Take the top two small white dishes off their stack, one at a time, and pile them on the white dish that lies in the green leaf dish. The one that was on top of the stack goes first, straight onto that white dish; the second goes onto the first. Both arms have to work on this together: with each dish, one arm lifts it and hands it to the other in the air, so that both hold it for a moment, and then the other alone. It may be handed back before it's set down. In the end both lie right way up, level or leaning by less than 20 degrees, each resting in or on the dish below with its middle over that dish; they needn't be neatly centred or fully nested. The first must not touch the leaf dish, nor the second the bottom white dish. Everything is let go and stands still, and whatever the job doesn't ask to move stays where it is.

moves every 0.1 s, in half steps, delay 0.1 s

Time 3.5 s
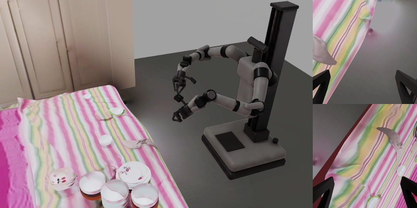C535 R535778687476573436474432432089e599753792 L533780624450575544566500575089e642755612

B519497500
B519497500
B519497500
B519496500
B519496500
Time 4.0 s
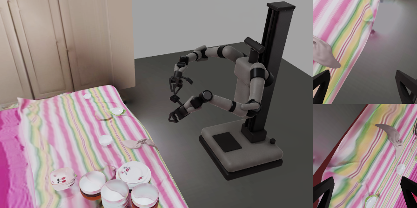C535 R529778686476573436474432432089e593753791 L527780623450575544566500575089e637755610

B519496500
B519496500
B519497500
B519497500
B519497500
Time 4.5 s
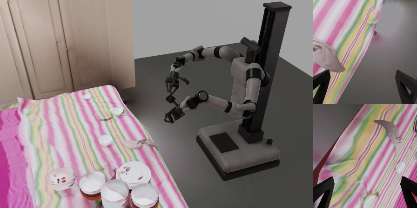C535 R523778685476573436474432432089e587753789 L521780622450575544566500575089e631755609

B520496500
B520496500
B520496500
B519496500
B519497500
